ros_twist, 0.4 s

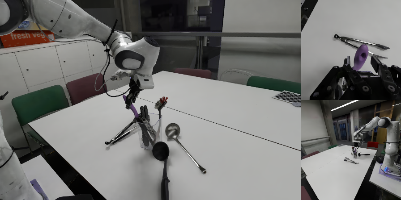R 544 -8 240, -6 44 -90, 92 37 12, 55. Camera 28 -656 639, 65 64 -42, 68 -73 -6

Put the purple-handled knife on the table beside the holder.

twist: {linear: {x: 0.001, y: 0.000, z: -0.002}, angular: {x: -0.01, y: 0.00, z: 0.00}}
gripper: {position: 0.002}
